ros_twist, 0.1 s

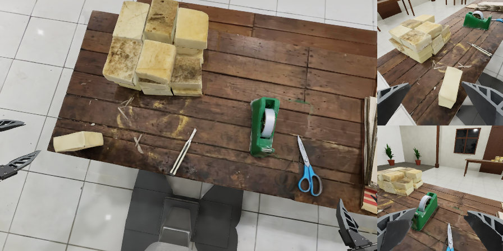R 260 -396 254, 88 39 -26, 41 -91 3, 79. L 251 419 228, 60 -53 -60, -72 -68 -13, 79. Camera 247 -2 763, 22 4 -98, 19 -98 0

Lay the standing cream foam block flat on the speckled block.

right_twist: {linear: {x: 0.000, y: 0.000, z: 0.000}, angular: {x: 0.00, y: 0.00, z: 0.00}}
right_gripper: {position: 0.079}
left_twist: {linear: {x: 0.020, y: -0.071, z: -0.091}, angular: {x: 0.19, y: 0.43, z: -0.88}}
left_gripper: {position: 0.079}
